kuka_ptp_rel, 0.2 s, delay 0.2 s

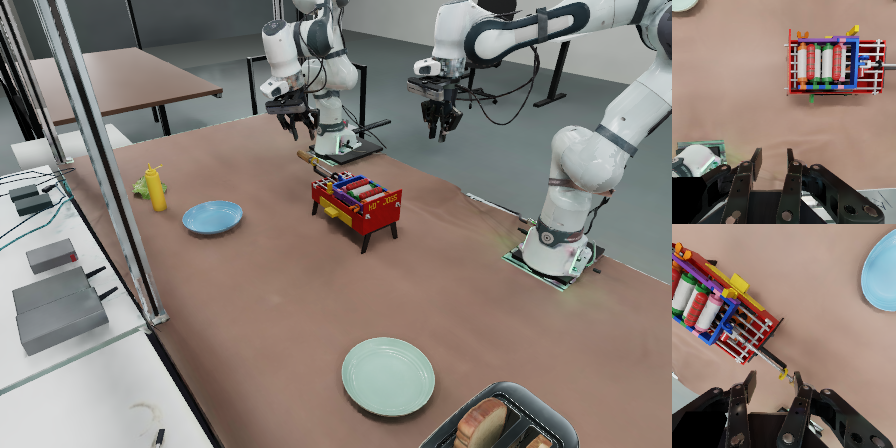R joints 20 1 19 -116 8 106 0, 372 -187 280, -24 -1 -97, 58 -81 -13, 50. L joints -44 -34 -18 -141 -12 108 -52, 154 178 339, 0 0 -100, -5 -100 0, 32. Camera 1126 908 806, -53 -65 -55, -78 63 0

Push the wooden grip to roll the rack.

R: PTP_REL {A1 -1.58, A2 -2.00, A3 -2.47, A4 -2.49, A5 2.80, A6 -1.85, A7 -11.81}
R: GRIP(50.0)
L: GRIP(31.4)
